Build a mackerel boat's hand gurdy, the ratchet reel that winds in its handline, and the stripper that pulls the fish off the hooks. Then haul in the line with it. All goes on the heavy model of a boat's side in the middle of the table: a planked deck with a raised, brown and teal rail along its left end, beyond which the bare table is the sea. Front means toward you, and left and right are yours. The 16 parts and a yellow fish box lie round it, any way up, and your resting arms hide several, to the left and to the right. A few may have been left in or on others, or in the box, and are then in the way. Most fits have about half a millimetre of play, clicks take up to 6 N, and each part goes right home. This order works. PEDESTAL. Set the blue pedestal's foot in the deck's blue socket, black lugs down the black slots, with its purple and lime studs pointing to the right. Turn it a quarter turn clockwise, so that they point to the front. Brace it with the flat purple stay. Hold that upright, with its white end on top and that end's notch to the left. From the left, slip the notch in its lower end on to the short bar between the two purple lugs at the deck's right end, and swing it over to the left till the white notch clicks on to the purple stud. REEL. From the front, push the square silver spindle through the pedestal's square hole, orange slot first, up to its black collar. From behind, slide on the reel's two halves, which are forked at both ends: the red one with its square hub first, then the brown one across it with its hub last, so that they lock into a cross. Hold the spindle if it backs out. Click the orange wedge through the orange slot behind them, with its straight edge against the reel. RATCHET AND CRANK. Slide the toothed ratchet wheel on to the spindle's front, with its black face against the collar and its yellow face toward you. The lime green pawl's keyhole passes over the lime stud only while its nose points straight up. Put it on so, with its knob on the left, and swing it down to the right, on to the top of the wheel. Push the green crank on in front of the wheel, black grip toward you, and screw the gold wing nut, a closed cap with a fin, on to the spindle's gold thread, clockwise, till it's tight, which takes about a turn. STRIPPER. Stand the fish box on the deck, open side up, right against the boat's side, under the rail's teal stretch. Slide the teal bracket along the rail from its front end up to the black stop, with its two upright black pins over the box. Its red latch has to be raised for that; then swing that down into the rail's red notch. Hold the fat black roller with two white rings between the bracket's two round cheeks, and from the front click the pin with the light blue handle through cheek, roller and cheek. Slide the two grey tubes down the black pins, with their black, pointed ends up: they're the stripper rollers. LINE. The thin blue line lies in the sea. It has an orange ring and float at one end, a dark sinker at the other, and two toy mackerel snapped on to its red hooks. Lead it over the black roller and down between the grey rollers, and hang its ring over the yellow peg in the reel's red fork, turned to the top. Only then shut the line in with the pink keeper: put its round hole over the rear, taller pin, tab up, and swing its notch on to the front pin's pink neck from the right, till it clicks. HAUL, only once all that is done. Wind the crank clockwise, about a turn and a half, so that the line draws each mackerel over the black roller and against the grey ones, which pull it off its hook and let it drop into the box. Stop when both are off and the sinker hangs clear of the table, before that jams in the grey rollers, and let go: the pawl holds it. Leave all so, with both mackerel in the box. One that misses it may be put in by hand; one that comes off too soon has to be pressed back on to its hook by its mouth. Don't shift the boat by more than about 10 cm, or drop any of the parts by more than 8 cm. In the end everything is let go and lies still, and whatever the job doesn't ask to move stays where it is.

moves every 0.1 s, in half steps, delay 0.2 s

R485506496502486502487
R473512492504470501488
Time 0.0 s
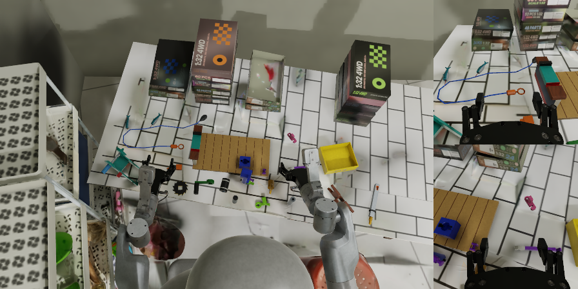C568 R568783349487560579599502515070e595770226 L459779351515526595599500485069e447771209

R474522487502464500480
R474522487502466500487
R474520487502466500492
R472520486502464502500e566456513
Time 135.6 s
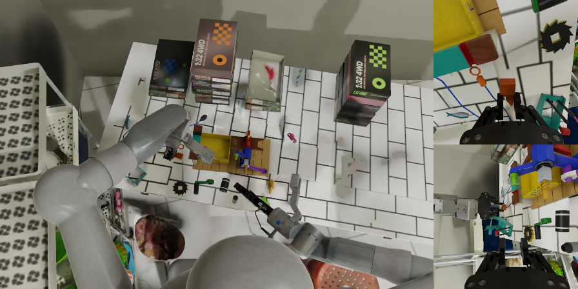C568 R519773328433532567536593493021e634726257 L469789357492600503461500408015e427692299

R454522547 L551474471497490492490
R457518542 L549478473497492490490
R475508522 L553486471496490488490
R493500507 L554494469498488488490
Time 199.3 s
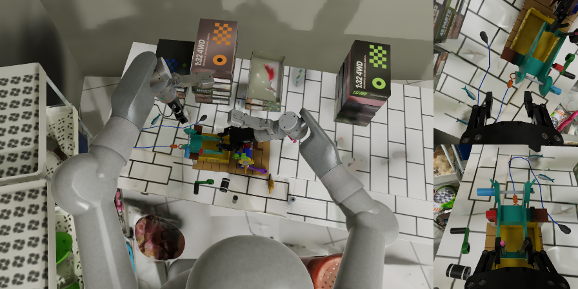C568 R506776367419558507509501600033e599730293 L477759381523597508533500406045e440684301

R501500510
R502500512
R502500514
R501500508
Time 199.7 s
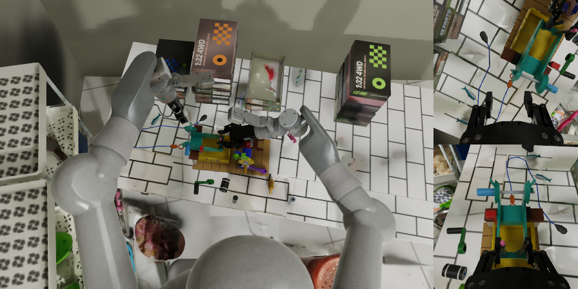C568 R507776369419558507509501600033e597730294 L477759381523597508533500406045e440684301

hold
hold
hold
R500500500 L509506489503514504500
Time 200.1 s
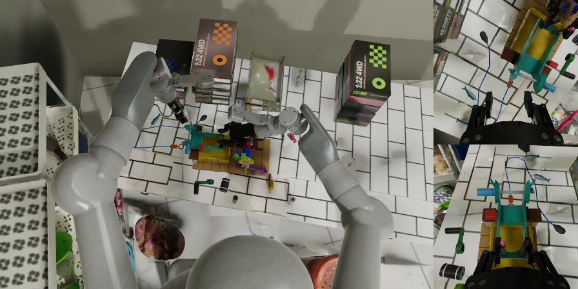C568 R507776370419558507509501600033e596729295 L477759381523597508533500406045e440684301

L517512478505530507500
R500500500500500500516 L518512471505536507500
R500500500500500500516 L517512474505536507500
R524482495500500500513 L517512474507536507500
R547464488502502502500 L519512473507536507500
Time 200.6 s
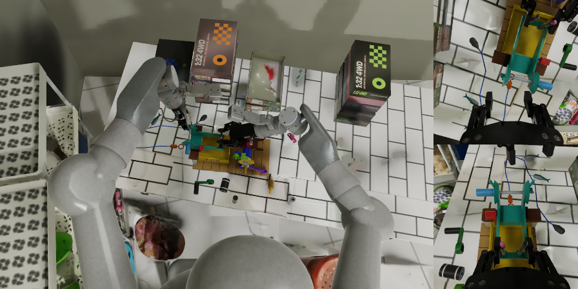C568 R507776370419558507509500600040e597729295 L481762377520598506513503401045e439682301

R540472495 L510504485503520504500
R530472482508510501500 L508504487503520504500
R529462464512518502500 L513508480505528507500
R528472466508512503500 L512506482505522505500
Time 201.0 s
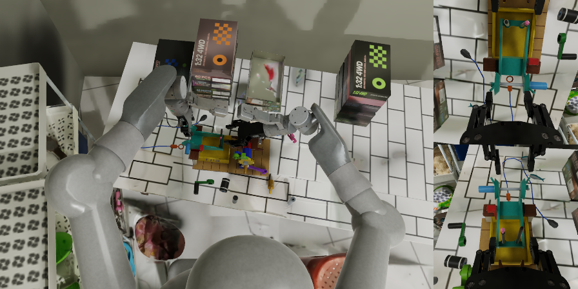C568 R513771370419558511512498599047e604728292 L484764372517598505492507401045e438680300

R527476464510512503500 L514506482504524503500
R531466458517520504500 L515510480505530505500
R525478464510514503500 L510506485503520504500
R525492460510514503500 L512508484505522505500
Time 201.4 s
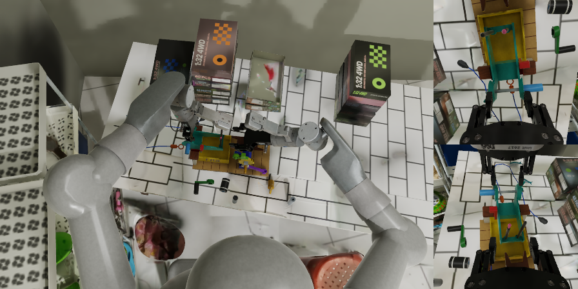C568 R518763364420554527524488596047e616729282 L487766368514599505473509404045e438679299

R533488457517522504500 L516512482507532507500
R541500444517524504500 L523518473505536507500e498502500
R539514442517522504500 L523518473505536507500e496504501
R536522441517522504500 L524522469505536505500
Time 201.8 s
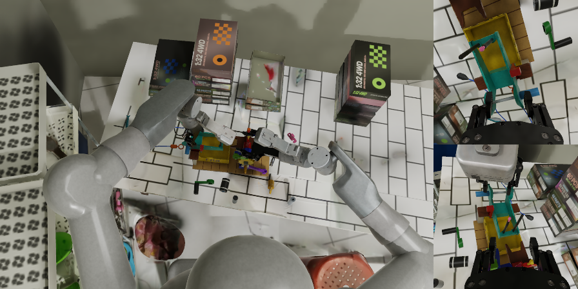C568 R525758358424547545539478590047e627730268 L489769365511599506454510412045e439678299

R538526440517524504500 L522522471505536505500
R523522459508514501500 L522522471505536507500
R505518477 L523524473507538507500
R499506494 L523526473507538507500
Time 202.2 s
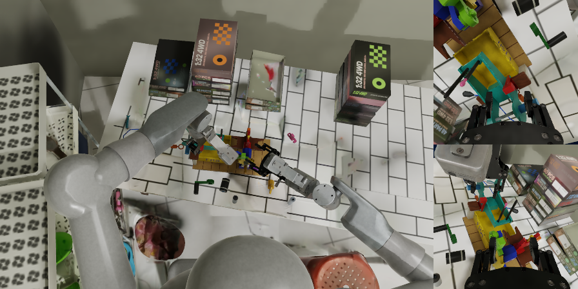C568 R532761349432538563554468578047e635728253 L494773359507599507432510427045e439678299

R499504496 L521528473505536507500
R499504496 L522528471505536507500e503516506
R499502496 L522530471505536507500e501520508
L524536467503536506500
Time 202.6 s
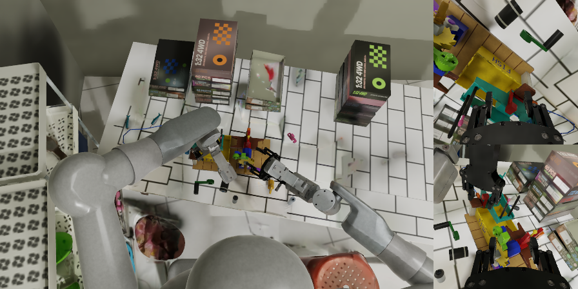C568 R532762347432538563554468578047e636728252 L498779354504599511415509449045e442678300

L524536471505536507500
L524536469505538507500
L524538469503538508500e507524509
L522538467503536508500e505532509
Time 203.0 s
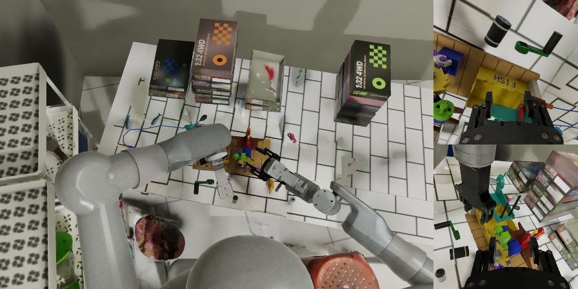C568 R532762347432538563554468578047e636728252 L503785349502599514404506473045e443681301

L525540464503536506500
L524534469503534506500
L519530473503528506500
L513524480503522504500e501526506
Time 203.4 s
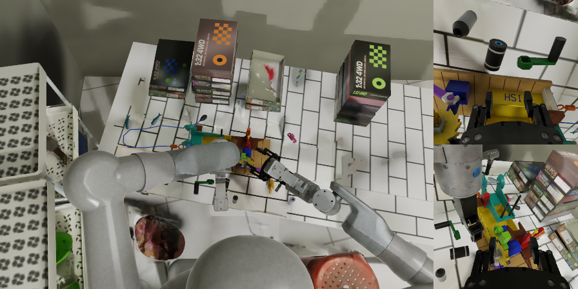C568 R532762347432538563554468578047e636728252 L507792343501598518400501500045e446685303

L506514487500512502500e493526505
L508512487498508500500
L509512491502512502500
L509512489502512502500
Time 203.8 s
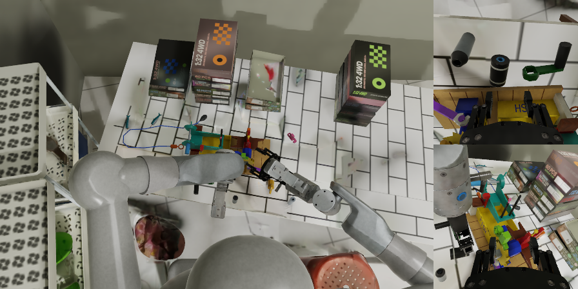C568 R532762347432538563554468578047e636728252 L509796340501598519401498513045e447688304

L506512487500512502500e498518502
L507512489500512502500e497522504
L509512489500510502500
L505508491500506502500
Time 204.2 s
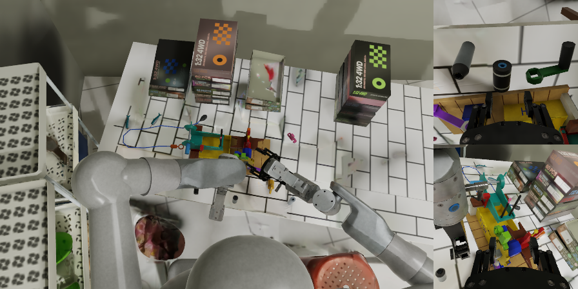C568 R532762347432538563554468578047e636728252 L511798338501598521403496522045e448690304

L503504494
hold
hold
hold
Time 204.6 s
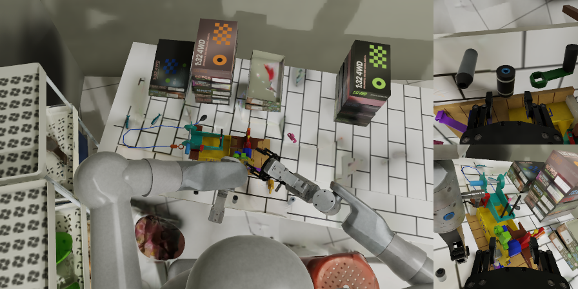C568 R532762347432538563554468578047e636728252 L512800337501598521403495525045e448692305

L502520498
L504540497502500500500
L503544496
L501538496e497540504
L502520498500500500470e492530501
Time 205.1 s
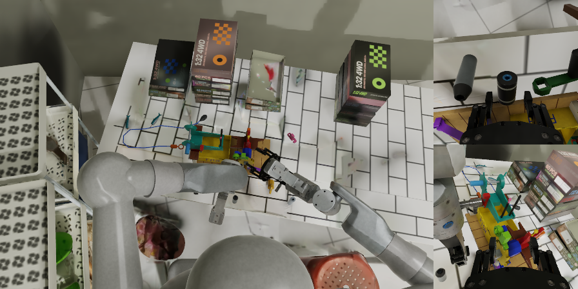C568 R532762347432538563554468578047e636728252 L512804337501598522403495525045e449694305

L501508496498500498470
L500498502500500498479
L500498502500500500488
L502498502500500500488
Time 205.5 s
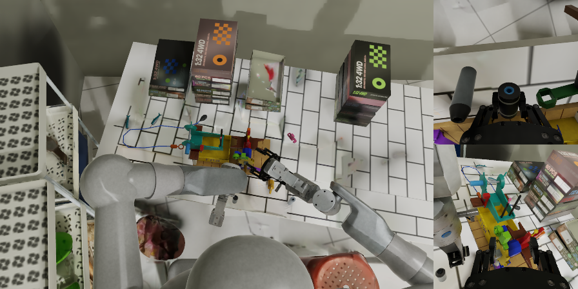C568 R532762347432538563554468578047e636728252 L512808336500598522404495526028e449699305

L502498502500500500488
L502476500
L500454498
L500440502
L498440502
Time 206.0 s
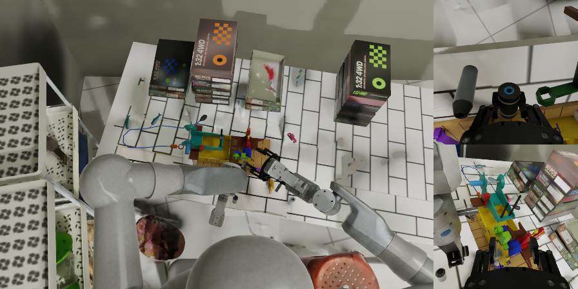C568 R532762347432538563554468578047e636728252 L512806336500598521404495526028e448697305

L500462502e483488496
L499484504e488502500
hold
hold
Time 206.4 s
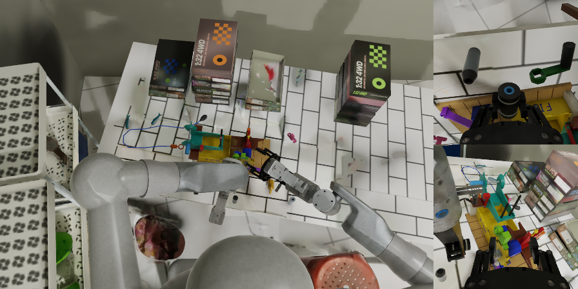C568 R532762347432538563554468578047e636728252 L512797336500598522404495526028e445693304

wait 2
R484486516504508497500 L486480516500498498490
R470472532506516497500 L474458532500496498490
R455456538510516499500 L468442545502492498490
R469468524508510499500 L478458533
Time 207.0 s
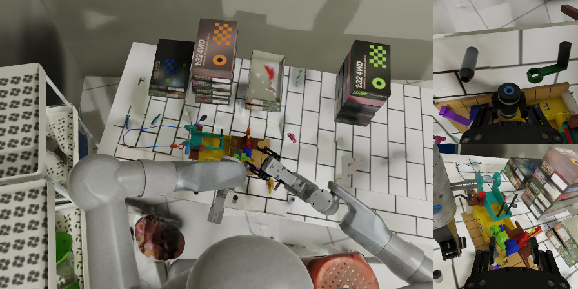C568 R532761349436539566557467575047e634729253 L511795337501598521404495526028e443692304

R462490517510510499460 L476460533
R454510520512514496460 L473454536500496498490
R438520516510514497464 L466442547502492498490
R459514510506510499483 L478460533
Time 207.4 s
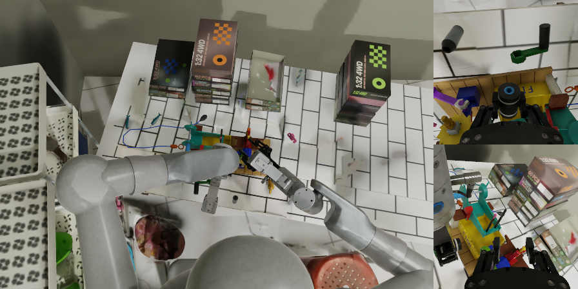C568 R525757355444535575564460566026e628736260 L505786343501598521403496523028e439688302

R458522502506506499500 L476464535502496498490
R456536502510510497500 L469460540500496498490
R441548496510510497500 L462450551502492498490
R459532495506506497500 L478466533502494498490
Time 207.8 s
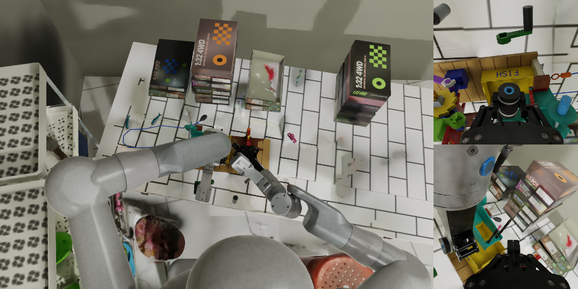C568 R517761357451531582568455558000e619745265 L500778350501598520402497520028e435685300

R465536493506504499500 L475472536502494498490
R463542495510508499500 L465470543
R450560487508506497500 L457462556502492498490
R466536490506502499500 L473476536502494498490
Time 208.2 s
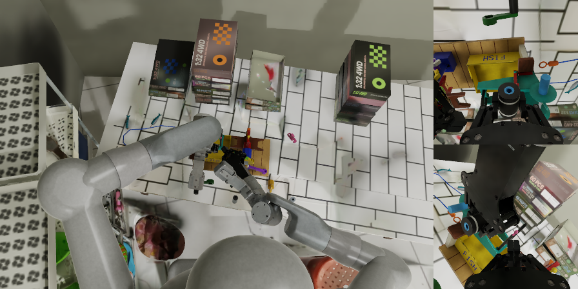C568 R509768357457526586570450551000e610752267 L494772357501598520401498517028e433683299

R473534492506502499500 L476482533502494498490
R473534494508506499500 L473484536
R468542488506504499500e460530487 L471484538502494498490
R475532491 L476490529
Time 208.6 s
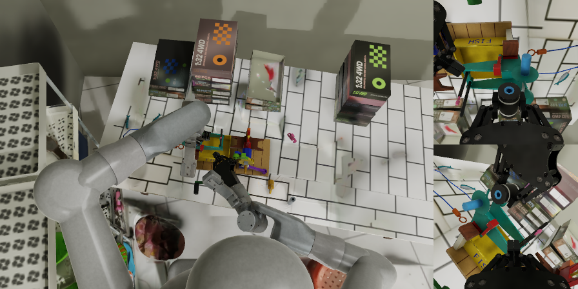C568 R502776355460522589571446545000e603757267 L488767365501598521401499513028e432682299

R481528494502502500500 L481492525
R488516498 L488494516500498498490
R490512503502502500500 L495504509
R493506511 L499512504
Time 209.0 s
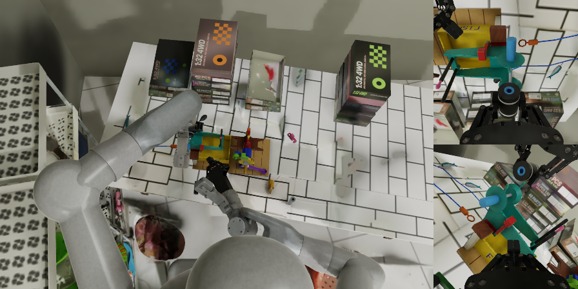C568 R498782353461520590571445543000e597761265 L483765371502598522401499511028e432683299

R492506513 L499516504
R494504515504500499500 L499514504
R494504515 L499514504
R494504515 L499514504
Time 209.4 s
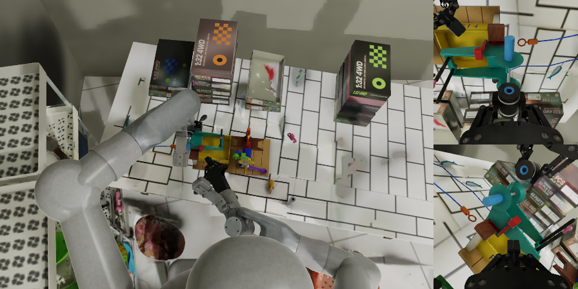C568 R497784355462519591572444542000e595762265 L482767372502598522401500511028e432684299

R495500511 L500510502
R499498504 L500504500
hold
hold
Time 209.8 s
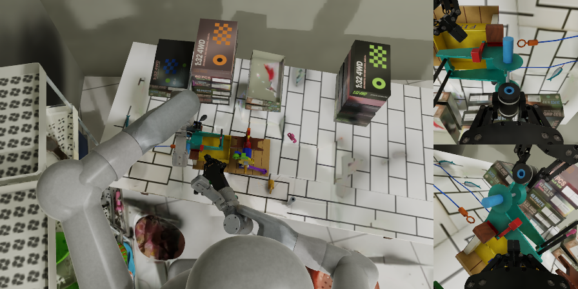C568 R496785357462518591572443541000e594762267 L482769372502598522401500511028e432685299

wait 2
R500496518510500497500
R501496534519498491500
R494498531517498492500
R485496522511500494500
R473492512
